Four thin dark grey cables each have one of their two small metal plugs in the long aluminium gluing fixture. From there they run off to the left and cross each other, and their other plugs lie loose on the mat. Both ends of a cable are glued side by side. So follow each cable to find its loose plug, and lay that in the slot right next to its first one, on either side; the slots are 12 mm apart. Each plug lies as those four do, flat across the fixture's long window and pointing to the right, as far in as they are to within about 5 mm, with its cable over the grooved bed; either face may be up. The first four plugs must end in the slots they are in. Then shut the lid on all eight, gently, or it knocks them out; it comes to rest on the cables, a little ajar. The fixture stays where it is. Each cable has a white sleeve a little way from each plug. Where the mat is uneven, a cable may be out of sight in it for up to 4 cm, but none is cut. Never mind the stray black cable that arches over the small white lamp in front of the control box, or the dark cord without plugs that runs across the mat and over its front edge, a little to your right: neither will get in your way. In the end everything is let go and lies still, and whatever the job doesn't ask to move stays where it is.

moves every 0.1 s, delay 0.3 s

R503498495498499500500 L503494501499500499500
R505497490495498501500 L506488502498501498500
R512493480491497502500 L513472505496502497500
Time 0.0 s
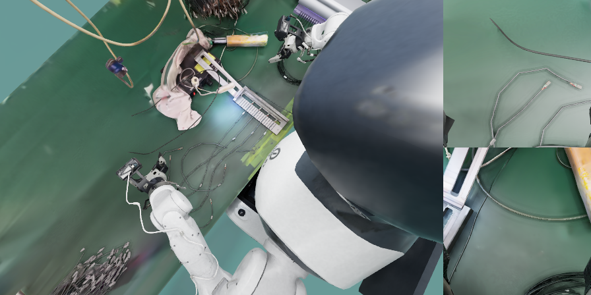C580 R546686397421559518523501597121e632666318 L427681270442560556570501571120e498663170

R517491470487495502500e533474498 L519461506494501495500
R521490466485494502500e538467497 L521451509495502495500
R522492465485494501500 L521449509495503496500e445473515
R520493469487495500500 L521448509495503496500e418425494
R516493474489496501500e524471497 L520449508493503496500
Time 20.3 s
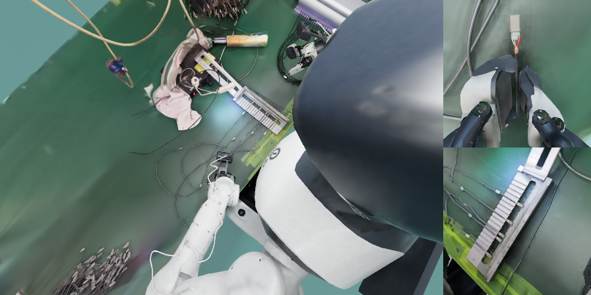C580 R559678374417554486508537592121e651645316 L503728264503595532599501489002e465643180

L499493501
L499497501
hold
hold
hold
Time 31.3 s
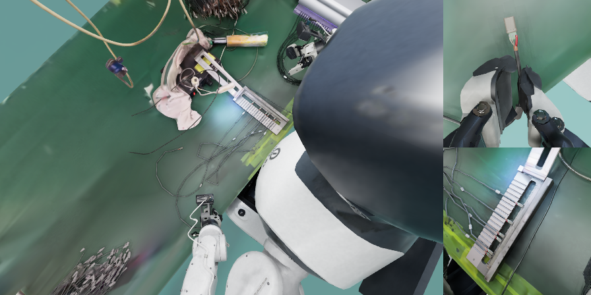C580 R559678374417554486508537592121e651645316 L488723224495594532599501511002e475612149

L517492554501512500499
L517491556502513500499
L516493556502513500499
L516494556501513501499
L517495556501513501499
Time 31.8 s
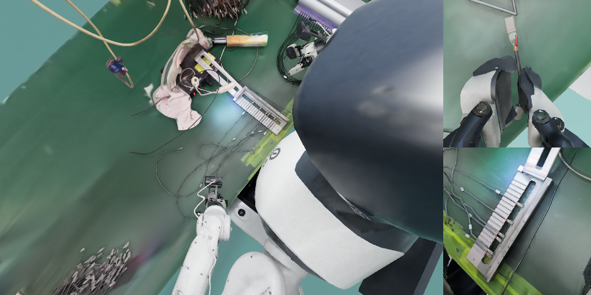C580 R559678374417554486508537592121e651645316 L496720245502595532600500493002e468625161

L517496556501513500499e495533552
L516498556500514500499e499530553
L517499556500515500499
L516500556501516500499
L515502555501516500499
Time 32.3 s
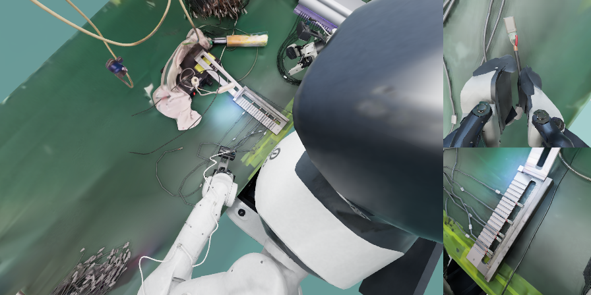C580 R559678374417554486508537592121e651645316 L504718273510595531595500468002e462640187

L515503555500516501499
L515504555500516501499
L516505555500516501499
L517505554500516500499
L519505550500512500499e527501550
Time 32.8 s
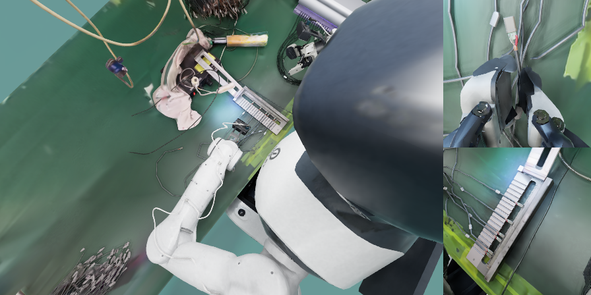C580 R559678374417554486508537592121e651645316 L513719301519594527580500440002e466647216

L520506547500509501499e531502545
L525506541500504500499
L526506537
L527506534
L529507532
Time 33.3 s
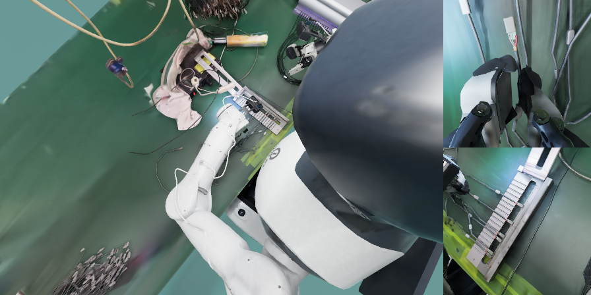C580 R559678374417554486508537592121e651645316 L524721326524594522566501425002e478647242

L522510524
L515512517
L507511508
L504508504
L501505501
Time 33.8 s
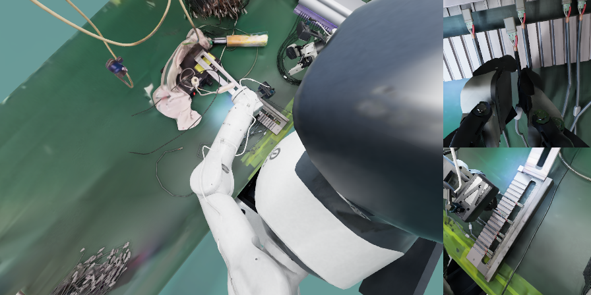C580 R559678374417554486508537592121e651645316 L536725341524594523566501425002e493645255

L500503500
hold
hold
hold
hold
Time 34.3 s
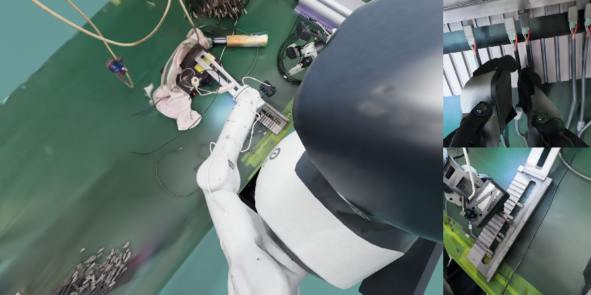C580 R559678374417554486508537592121e651645316 L537726342524594523567501425002e497645257

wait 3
L500503499
L500507499
L500507499
L500505499
L500502500500500500514
L500501500500500500508
hold
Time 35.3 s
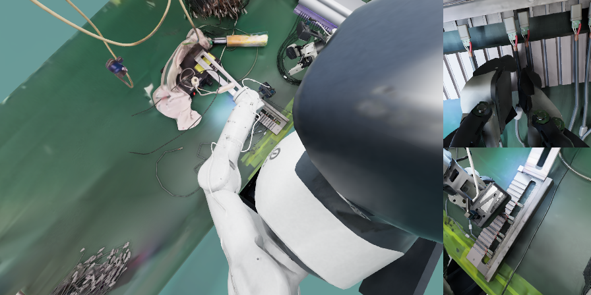C580 R559678374417554486508537592121e651645316 L537729341524594523567501425003e497646257

hold
hold
hold
hold
hold
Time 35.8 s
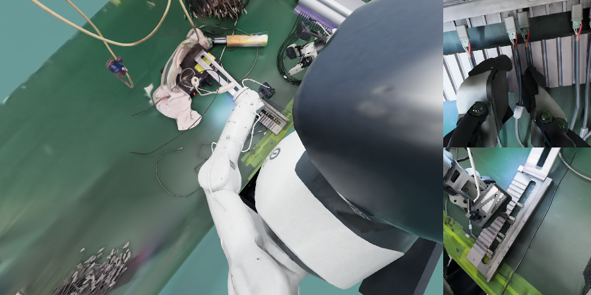C580 R559678374417554486508537592121e651645316 L537729341524594523567501425008e496645257

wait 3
L500493500
L500486499
L493473497
L486463495500501500500
L465472486501504500500
L448485477501506500500
L436493471500505501500
L439491472500506501500
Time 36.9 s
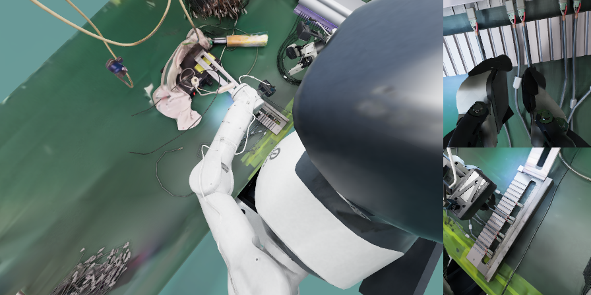C580 R559678374417554486508537592121e651645316 L528717336526594521563500422008e485643251

L441492472501506500500e467495466
L440494473501505500500e470493466
L440497472500505500500
L439497472500506501500
L439499472500505501512
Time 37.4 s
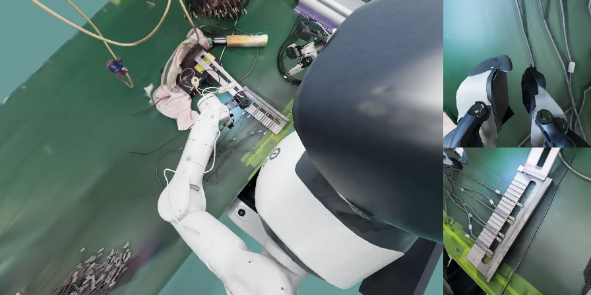C580 R559678374417554486508537592121e651645316 L501715322528594518555500416008e469640237

L440501472500505500512
L439504471500505500515e473445492
L432505468499505503509
L430506467499505504513
L431506468499505503509
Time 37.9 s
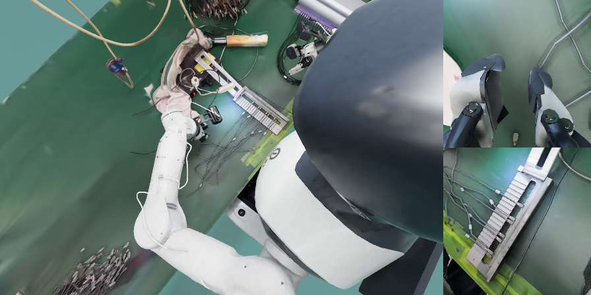C580 R559678374417554486508537592121e651645316 L473716308532593516545500411023e458630225

L445508474499504502510
L456510479499503502506
L479511490e504496512
L493511497e504496513
L497505499
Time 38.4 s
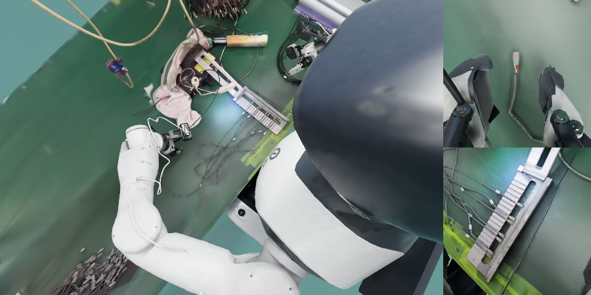C580 R559678374417554486508537592121e651645316 L445719293531594512535501407039e454616226

L497501500
L498499501
hold
hold
hold
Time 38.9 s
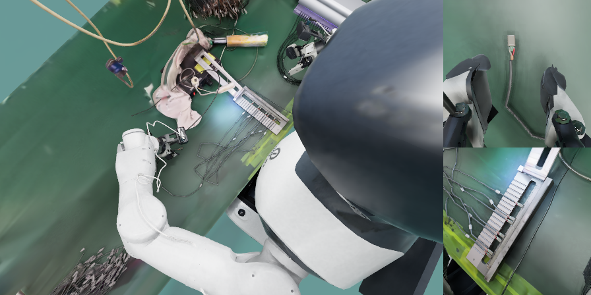C580 R559678374417554486508537592121e651645316 L443722292531594512536500407040e455616229

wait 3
L497505500500501500493
L494509499500503500493
L489517498499505500479
L485522499500506500482e519523526
L489520499500503501490
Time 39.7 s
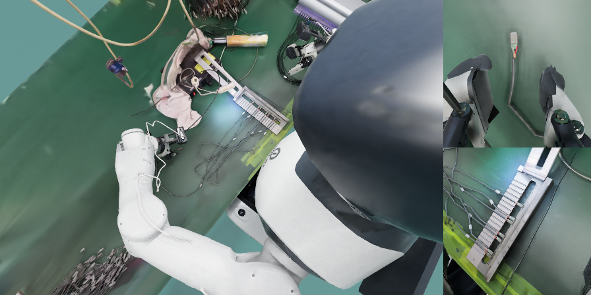C580 R559678374417554486508537592121e651645316 L441724292531594512532501405031e457619232

L493515497
L499510499
L501507500
L500505499500500500493
L500504500500500500493
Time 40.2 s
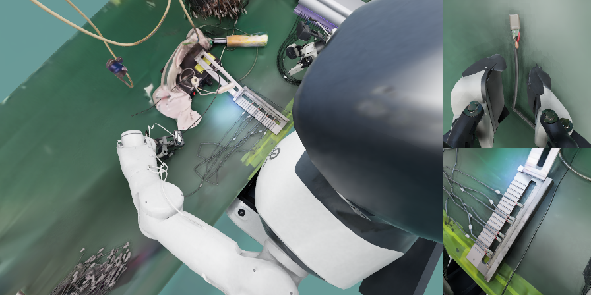C580 R559678374417554486508537592121e651645316 L438732292531594510528501404017e461625238

L500503500499500500486
L501502500500500500490
hold
hold
hold
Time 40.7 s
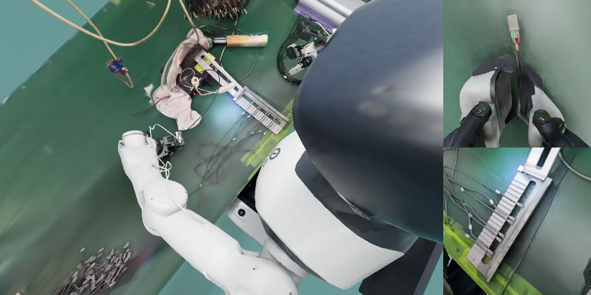C580 R559678374417554486508537592121e651645316 L438733292531594510528501404002e462627239

hold
L500495500
L500489500
L500481501e492477499
L500476501e491472499
L497481498
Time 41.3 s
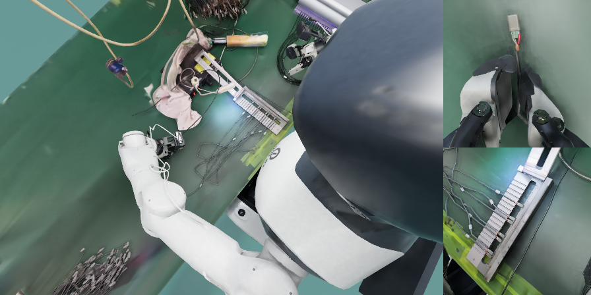C580 R559678374417554486508537592121e651645316 L438730292532594511529501404002e461623238

L498487499
L500494500
L499497500
hold
hold
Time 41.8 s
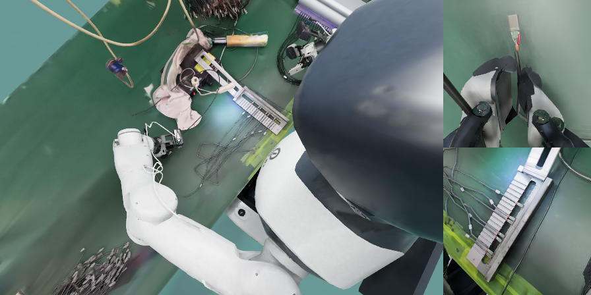C580 R559678374417554486508537592121e651645316 L438724292531594510528501404002e458616237

L507498504500498500499
L514497507500497500499
L531493515500494499499
L542491521500491499499
L552489525500491499499e499482503
L553489525500490499499e502483508
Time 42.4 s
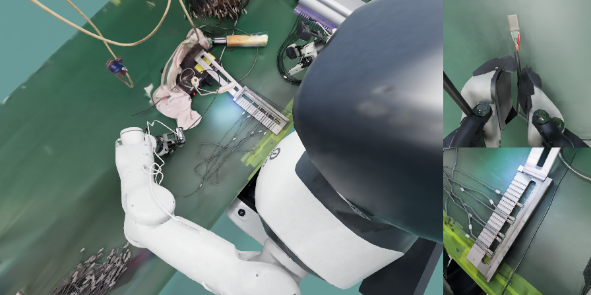C580 R559678374417554486508537592121e651645316 L443723295529595512535501406002e457613236

L552491524500491500499
L552493524500490500499
L554496525502492500499
L554498526503493501499
L554500525504493501499
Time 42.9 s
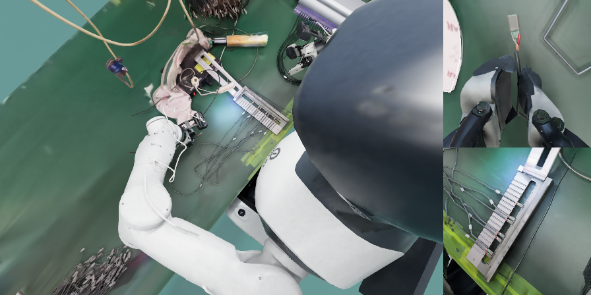C580 R559678374417554486508537592121e651645316 L469719308527595518554500416002e458608239

L555502525504494500499e510515512
L555505523504494500499e512521513
L557505525504493500499
L553505527503495500499
L548505529503496500499
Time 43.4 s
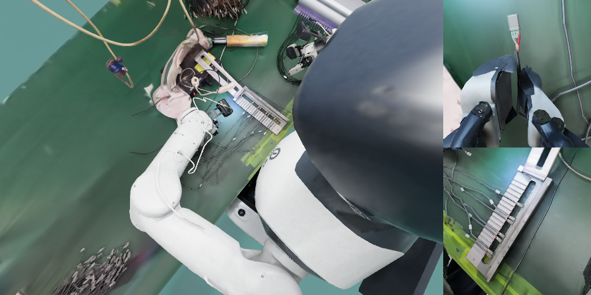C580 R559678374417554486508537592121e651645316 L494720322521594528565508424002e464611247

L539505532502497500499e527525520
L535505532e530526518
L532505534
L531505534
L523507526
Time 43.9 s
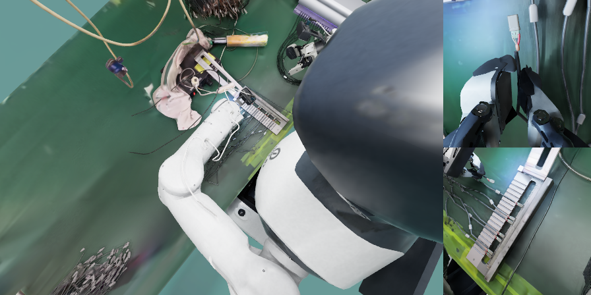C580 R559678374417554486508537592121e651645316 L516722337518593533569512429002e476621257

L516510519e528521507
L507510511e518520501
L507507505
L503503502
hold
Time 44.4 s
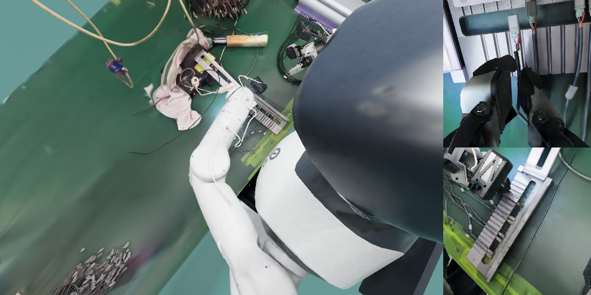C580 R559678374417554486508537592121e651645316 L526726349518593533569512429002e490629264

hold
hold
L500503500
L500506500
L500506500
L500505500
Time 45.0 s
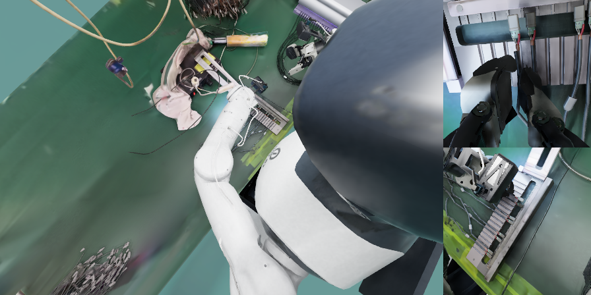C580 R559678374417554486508537592121e651645316 L527727349518593533570511429002e493632264

L500503500500500500514e502507497
L500501500500500500508e501506497
hold
hold
L498501499
